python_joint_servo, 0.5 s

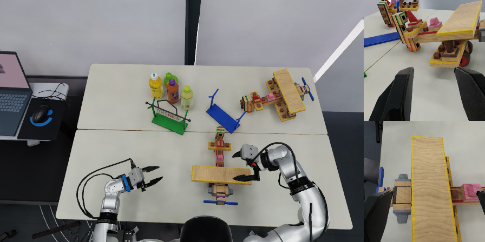R joints -86 -79 71 7 64 22 75, 274 -123 217, -3 78 -63, 98 -9 -16, 81. L joints -8 60 -1 3 -51 -7 -65, 265 153 155, 39 -91 -15, -92 -39 -5, 37. Camera 41 49 1048, 44 2 -90, 2 -100 -2
right.servo_j([-1.502, -1.382, 1.235, 0.122, 1.125, 0.378, 1.302])
right.gripper.move(0.081)
left.servo_j([-0.134, 1.049, -0.018, 0.050, -0.886, -0.116, -1.138])
left.gripper.move(0.037)

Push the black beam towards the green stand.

right.servo_j([-1.507, -1.396, 1.232, 0.150, 1.105, 0.371, 1.335])
